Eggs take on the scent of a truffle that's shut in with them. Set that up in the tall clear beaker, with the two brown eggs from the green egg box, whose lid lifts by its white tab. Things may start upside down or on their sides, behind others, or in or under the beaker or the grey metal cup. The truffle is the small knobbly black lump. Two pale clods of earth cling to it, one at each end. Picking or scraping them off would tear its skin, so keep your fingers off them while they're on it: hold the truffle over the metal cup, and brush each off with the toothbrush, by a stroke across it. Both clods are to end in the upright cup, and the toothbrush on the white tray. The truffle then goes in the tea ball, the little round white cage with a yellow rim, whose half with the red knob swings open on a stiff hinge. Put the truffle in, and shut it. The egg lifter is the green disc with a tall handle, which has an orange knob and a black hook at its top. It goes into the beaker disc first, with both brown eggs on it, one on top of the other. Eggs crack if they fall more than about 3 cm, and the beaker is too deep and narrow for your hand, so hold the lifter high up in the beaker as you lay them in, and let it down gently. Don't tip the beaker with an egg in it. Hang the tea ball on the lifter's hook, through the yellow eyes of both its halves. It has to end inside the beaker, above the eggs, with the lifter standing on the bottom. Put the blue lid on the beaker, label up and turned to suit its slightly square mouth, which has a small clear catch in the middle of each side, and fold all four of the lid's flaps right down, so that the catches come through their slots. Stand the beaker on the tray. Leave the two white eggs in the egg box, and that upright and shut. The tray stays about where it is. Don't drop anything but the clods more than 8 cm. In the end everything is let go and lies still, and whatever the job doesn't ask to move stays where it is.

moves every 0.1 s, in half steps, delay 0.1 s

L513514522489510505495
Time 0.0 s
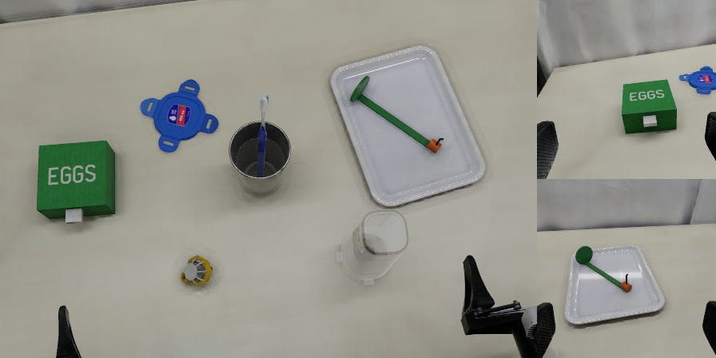C572 R572682283488526596599504511100 L423676264484525596599511513100

L526526544477520507495
L556544566470538514488
L580552579471552520491
L600556578479564521488
L611556574485570518490
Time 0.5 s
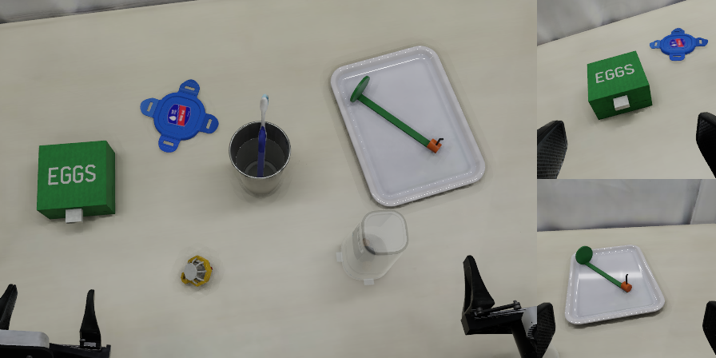C572 R572682283488526596599504511100 L433689275503547588597521486084

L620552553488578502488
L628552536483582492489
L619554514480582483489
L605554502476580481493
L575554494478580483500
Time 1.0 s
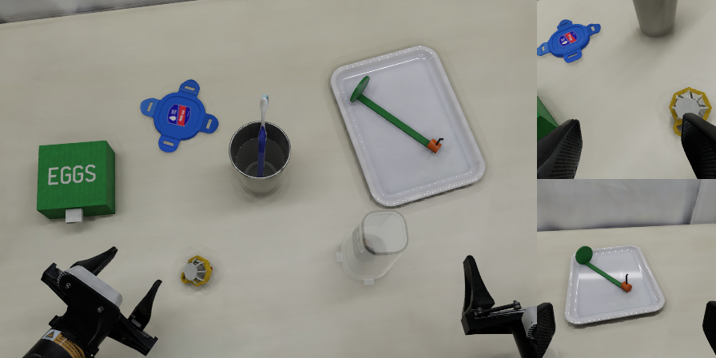C572 R572682283488526596599504511100 L454701282543558570578516439066

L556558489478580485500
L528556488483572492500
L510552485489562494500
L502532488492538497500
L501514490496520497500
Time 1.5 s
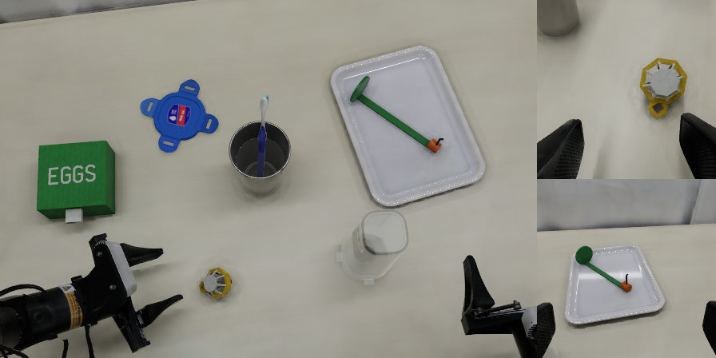C572 R572682283488526596599504511100 L461713281572561533540502408065

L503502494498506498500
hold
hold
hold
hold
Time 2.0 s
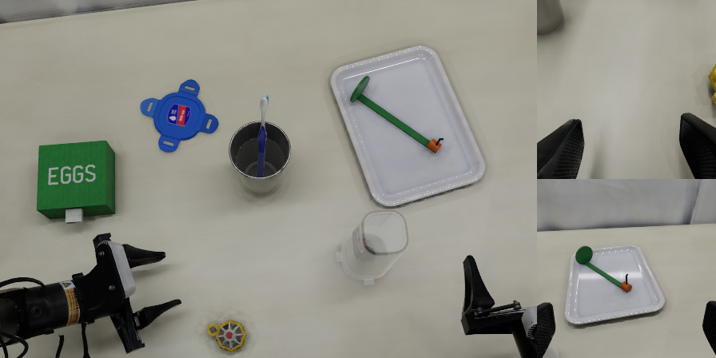C572 R572682283488526596599504511100 L461714280574561529535502406065

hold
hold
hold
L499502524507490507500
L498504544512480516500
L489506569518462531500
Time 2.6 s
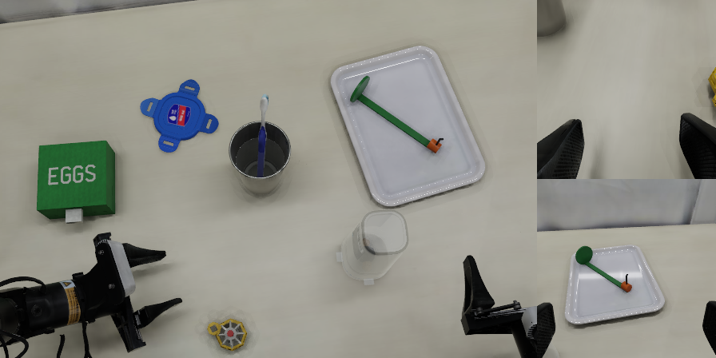C572 R572682283488526596599504511100 L461714281573561531537502407065

L475504579521448541500
L459504565510436542500
L445506547501428538500
L442510510484426530500
L444514484473426523500
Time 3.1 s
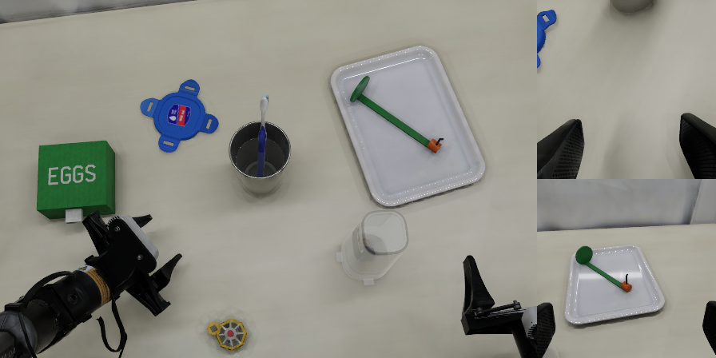C572 R572682283488526596599504511100 L457714295540571558565523427065

L464518451459430507500
L485522431450436493500
L498518425448436483500
L499512431450436481500
L498504441454432482500
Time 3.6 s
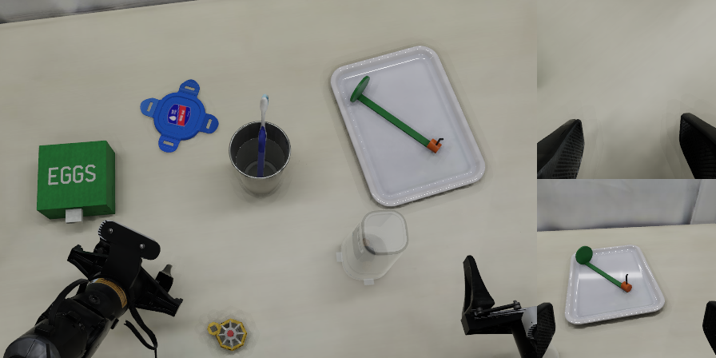C572 R572682283488526596599504511100 L452717286512588546593506463065

L497500445456432482500
L508500443457434478500
L520498440455436476500
L536496442452442469500
L548490444450444465500
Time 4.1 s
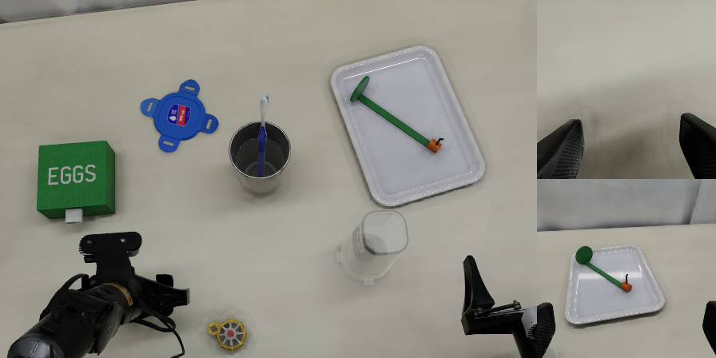C572 R572682283488526596599504511100 L453718276510597523599488509065

L557486451451446461500
L560486458451448459500
L561486466449450457500
L560484472451450457500
L558482478449452457500
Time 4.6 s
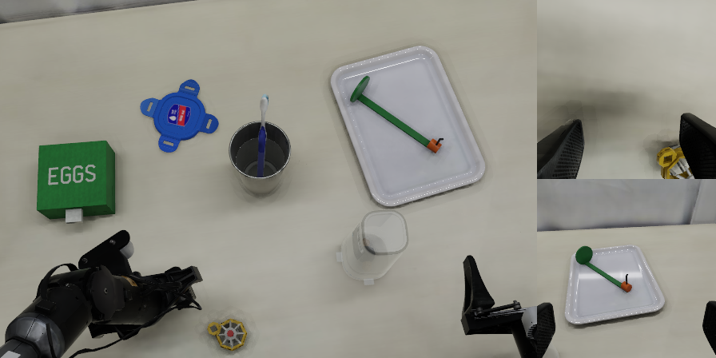C572 R572682283488526596599504511100 L463716271529596503584473547065

L553482481449452457500
L547486484447450459500
L541490483447450460500
L530490486461468473500
L522490489478484483500
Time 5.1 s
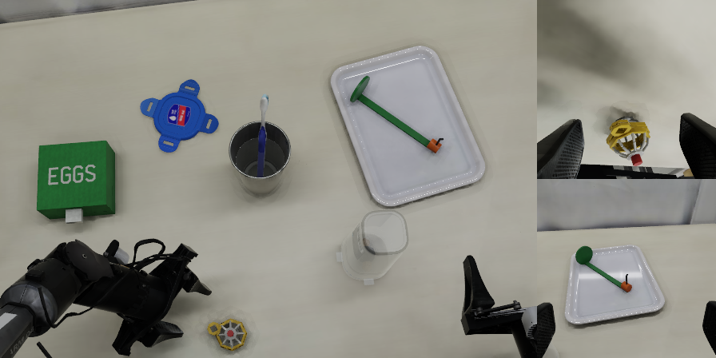C572 R572682283488526596599504511100 L470715269553584489554476581065

L515488490489496490500
L511490491495500491500
L511490491495500493500
L511490491495500493500
L509492491497500495500
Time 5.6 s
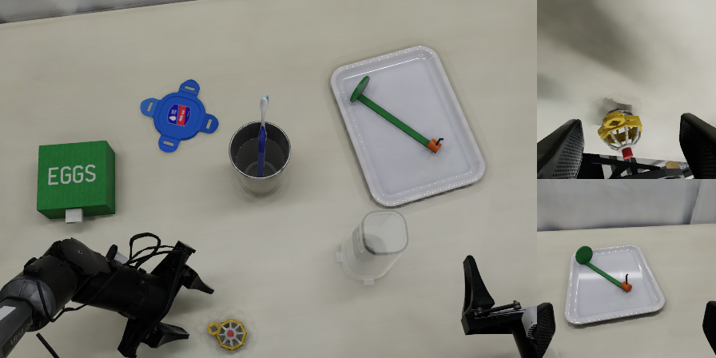C572 R572682283488526596599504511100 L471715269558581487549479585065

L507494495
L503498496
hold
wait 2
L504504488481486491500
L509506481462472483500
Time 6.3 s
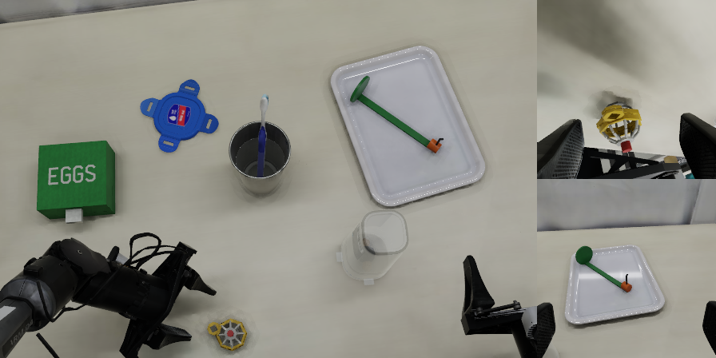C572 R572682283488526596599504511100 L472714268559579486548479585065

L510510473452466481500
L508512469454470484500
L505510476469482490500
L502506484482490496500
L501504490492496499500
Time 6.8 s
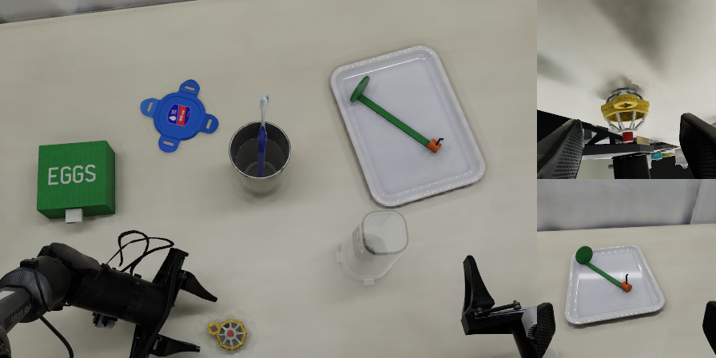C572 R572682283488526596599504511100 L474715265570569480531496595065

L499504492
L499504492
L499504492
L499504494
L499502496
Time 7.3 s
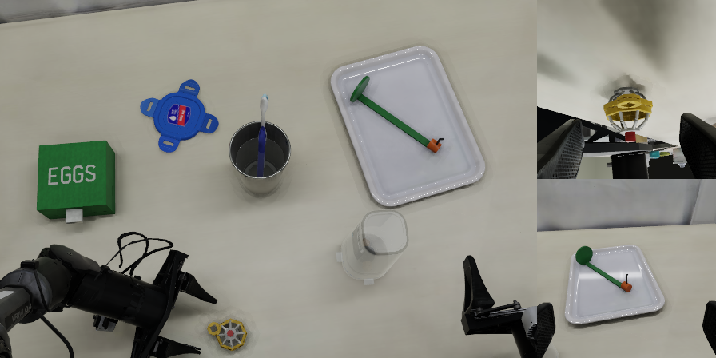C572 R572682283488526596599504511100 L474716264570568479530498595065

hold
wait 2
R479500503494486497494 L519508496
R459498507488474496494 L535518493498504500500
R438486512489462494488 L546530488
R429466519495460493490 L548542490
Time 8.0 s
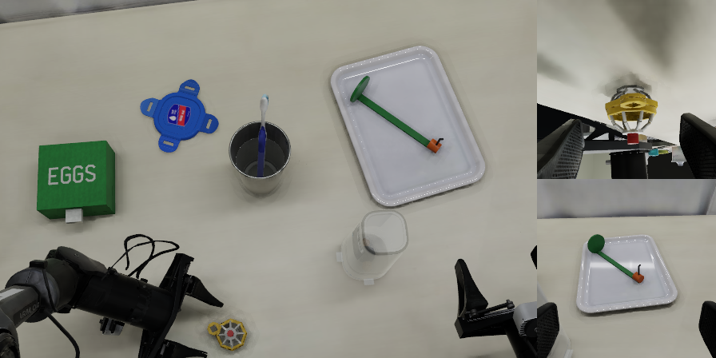C572 R568684283480533592598504520092 L477717263571567477530501595065

R423454520499460494488 L541542493
R421452520501462496491 L535540495506500503500
R419454517503466496488 L520526499506500503500
R417458515503468496491 L508516501506500503500
R417462515500468498488 L500508502
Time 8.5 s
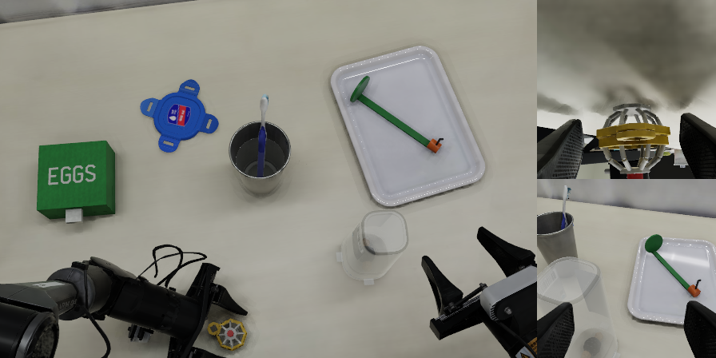C572 R551678285454539580587502549070 L485723261571566477530501595065

R444470511502480500491 L498506500
R471476508504490501495 L498506500
R489482507 L498506502
R495484507 L498504502
R495486505
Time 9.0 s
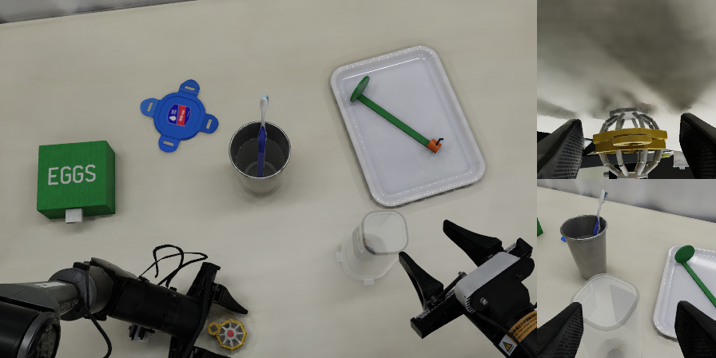C572 R544676286448540575583502556062 L485724261571567478530500595065

R495486505
R495488505
R497492504
R500496502
hold
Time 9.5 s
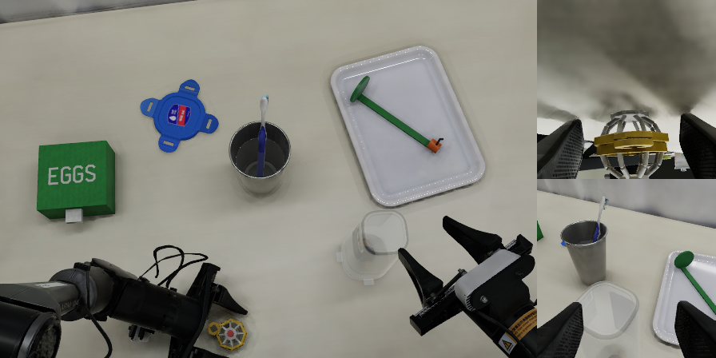C572 R544674287447539576582501557062 L484724261570568478530500595065

hold
hold
R456492500496490499494 L500498500500502500494
R415484505492474499494 L500498502500502500494
R427484504494478499494 L500498502500502500488
R462488501498488500500 L500498502500502500488
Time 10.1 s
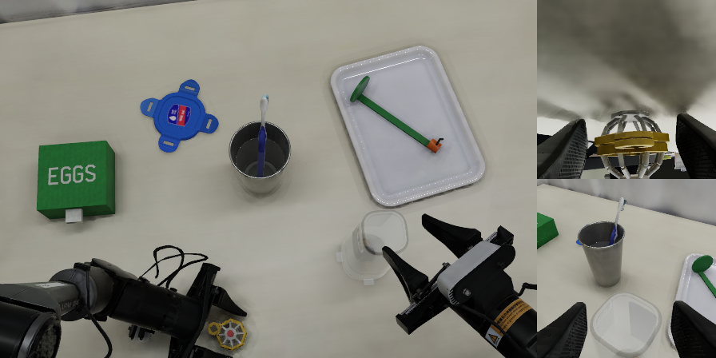C572 R536673287441541570577503563055 L484724261570568478530500595057

R492498499 L499498504500502500488
L501498504500500500488
L501498506502500500488
R500504500 L501498504502500498488
L501498504500500498494
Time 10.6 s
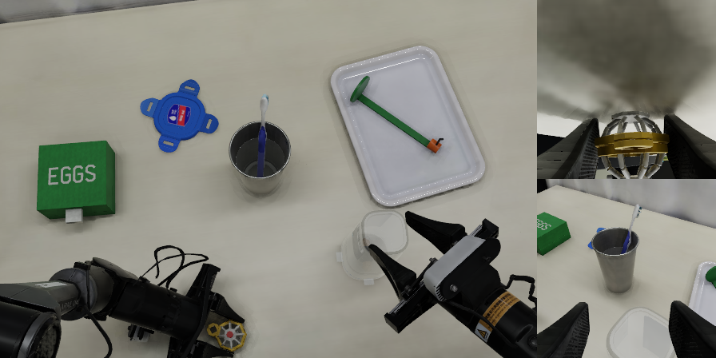C572 R533672287439541568575503566053 L484724261570568477531500595043

L502498502500500500494
L500498502500500500494
L500498500500500500504
hold
R472498500498496498494
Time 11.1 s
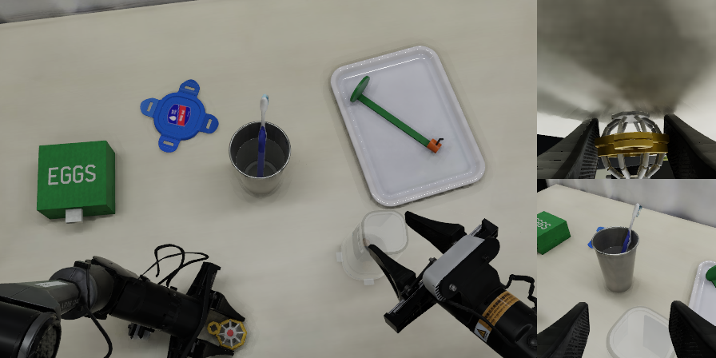C572 R533672287439541568575503566053 L484724261570568477531500595043

R445496503494486497494 L500498498500498498500
R453494502496488499494
R473492502
R492494501
R496494501
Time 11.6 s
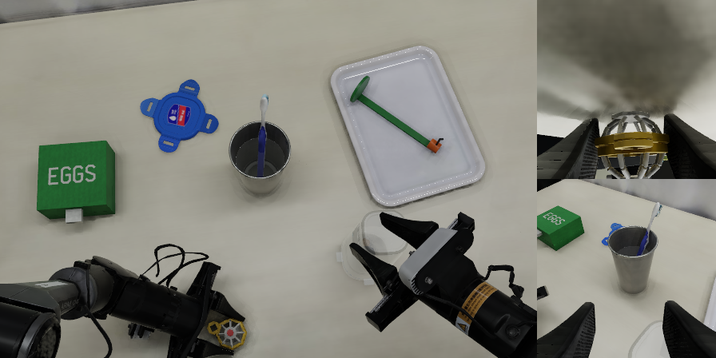C572 R527672288436545562571504570045 L484724261570568478531499595043

R498494502 L499500496
R498494502
R498496502
hold
hold
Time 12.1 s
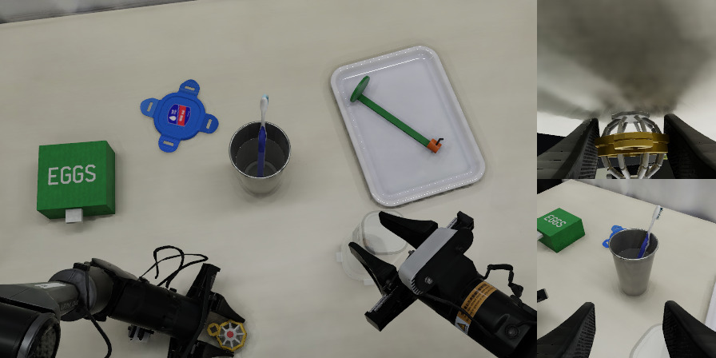C572 R526672288436544563571504570045 L484724261570568478531500595043

hold
hold
R477494505501496508500 L500476500
R452488510502492516500 L500450502
R429482517505488521494 L490430529494482503500
R419478519507484521494 L480424556489464507500
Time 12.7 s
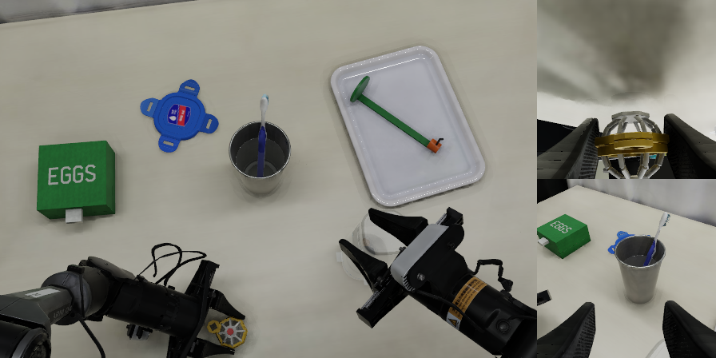C572 R522671289432541561569506572044 L484719262571567479529499596043

R415478517506482519490 L468422585485448508500
R414480512502478514493 L463420598485440506500
R413486500499474510491 L453418595483436504500
R413486490495470507494 L447416590483436504500
R411492484492468503493 L443412581482434502500
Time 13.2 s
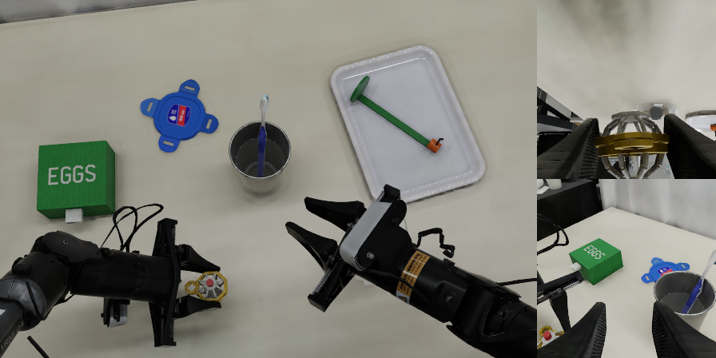C572 R504669292420533551557512582029 L477703277573568500491509599043

R412494482490466501495 L437408576484434500500
R413492486490468497500 L432406568484434498500
R415490490491470495500 L431406563484434498500
R417484499495474495500 L439418550486442496500
R420480507497478495500 L446428539490450497500
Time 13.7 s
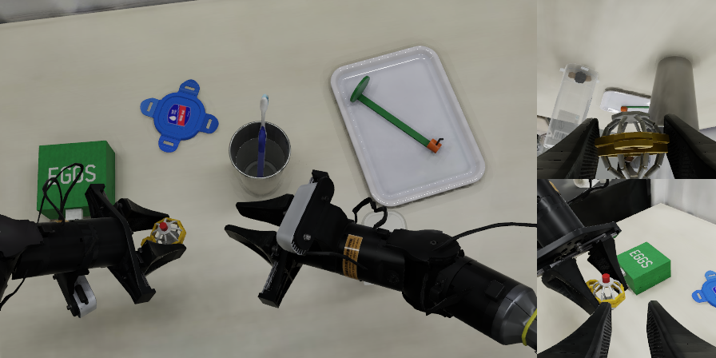C572 R485667291411536530537517591023 L465684291568568525448521583043

R423476514499484496500 L465456523494468499500
R427474518501488496500 L480476515498484500500
R433490517500494498500 L490488511502494502500
R439506516 L495492509
R462510511 L497492510
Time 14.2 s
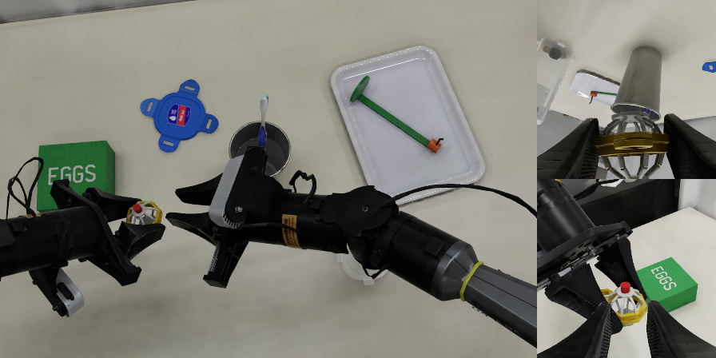C572 R468664293409538518526517595023 L460678294565568534435526572043

R485506510 L497492510
R498498512 L495494509
R502494512 L495496509
R502496512 L497498506
R503496510 L499500506
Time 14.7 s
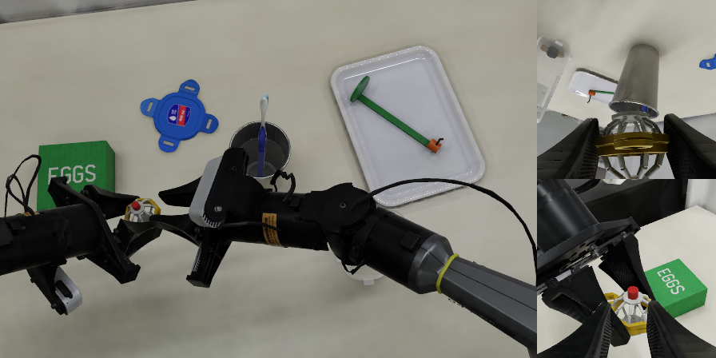C572 R465665293409538517525518595023 L459677294564569535435524572043

R503496508 L497500504
R501496506
R502496502
hold
hold
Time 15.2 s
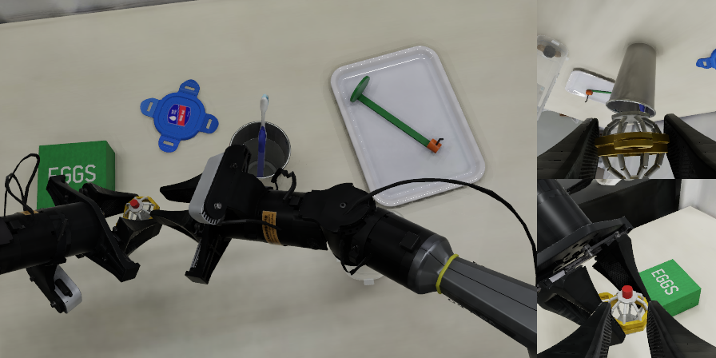C572 R465665295410538520528517594023 L459677295563569535434524572043

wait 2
R483500504
R469504508500498500500
R462508509
R467518508
R473520506496498497500
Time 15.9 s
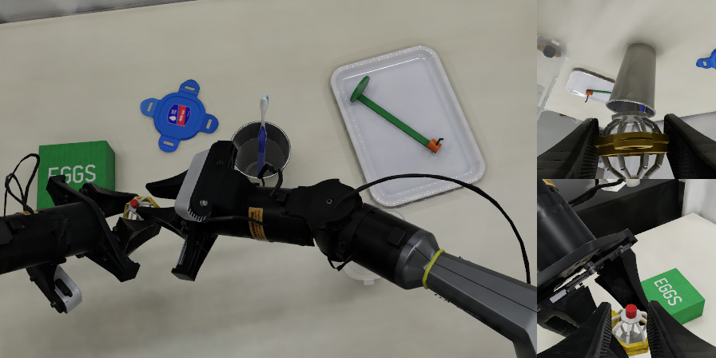C572 R461664295409537519526517595023 L459677295563569535434524572043

R477518505
R485516504
R486516502
R485516504
R483518504
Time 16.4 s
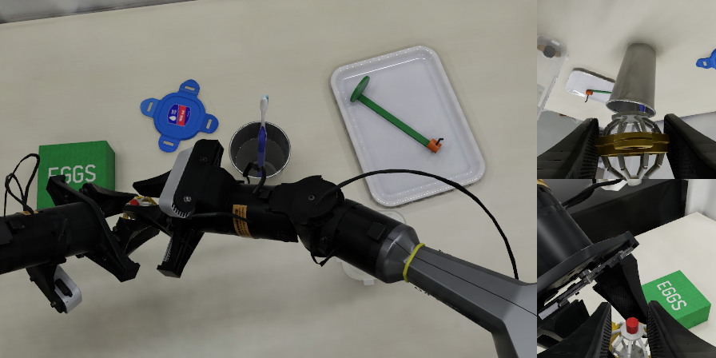C572 R457665296409537518526518595023 L459677295563569535434524572043

R483518504
R490516503
R494512501
R496510499
R496510501
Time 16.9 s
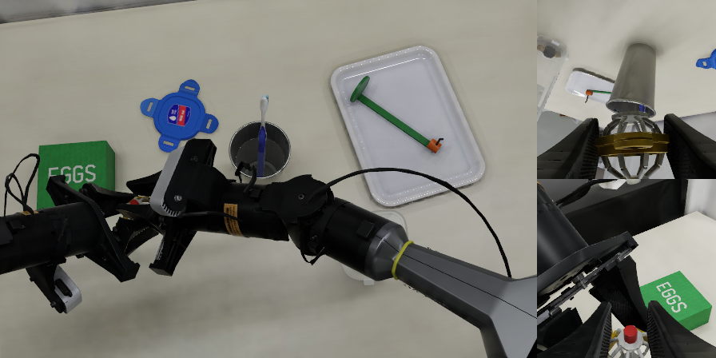C572 R455666297409537518526517595023 L459677295563569535434524572043

R496510501
R498512500
R500510500498500498494
R500508500500500498494
R500506500500500500488
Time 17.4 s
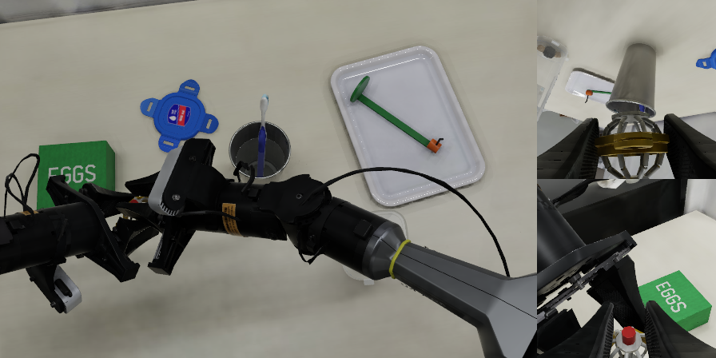C572 R455667297409538519527518595018 L459677295563569535434524572043

R500502498500500500490
R500502500500500500494
hold
hold
hold
